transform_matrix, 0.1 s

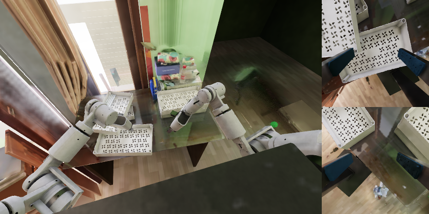R 474 -183 176, 27 26 -93, 69 -73 0, 94. L 535 99 167, 26 -16 -95, -51 -86 0, 94. Base. Head -16 52. Camera 59 -16 853, 63 -15 -76, -26 -97 -3
right matrix: 0.672 0.688 0.274 0.474 0.636 -0.726 0.261 -0.183 0.379 -0.001 -0.925 0.176; gripper: 0.094
left matrix: 0.820 -0.508 0.264 0.535 -0.483 -0.861 -0.159 0.099 0.309 0.003 -0.951 0.167; gripper: 0.094
base: 0.000 0.000 0.000
head: -0.277 0.908

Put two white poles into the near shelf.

right matrix: 0.672 0.688 0.275 0.474 0.636 -0.725 0.263 -0.183 0.380 -0.002 -0.925 0.176
left matrix: 0.819 -0.509 0.266 0.535 -0.483 -0.861 -0.161 0.099 0.311 0.004 -0.951 0.167
base: 0.010 0.001 0.004
